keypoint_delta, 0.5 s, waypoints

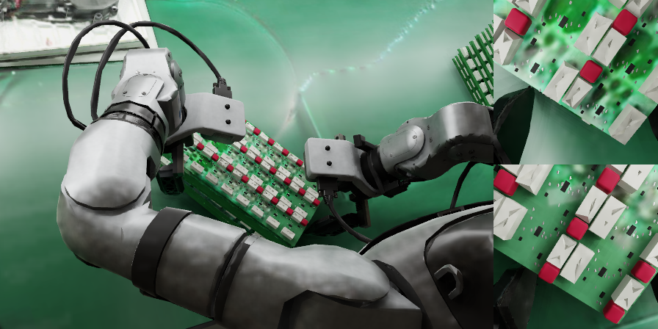R 334 710 355, -38 92 -3, -4 1 100, 80. L 154 708 381, 37 93 1, 5 -1 -100, 80. Camera 724, 29 84 46, 94 -33 0

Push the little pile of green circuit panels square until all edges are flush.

R493498506500500506501499497 L510502492503497497505500497
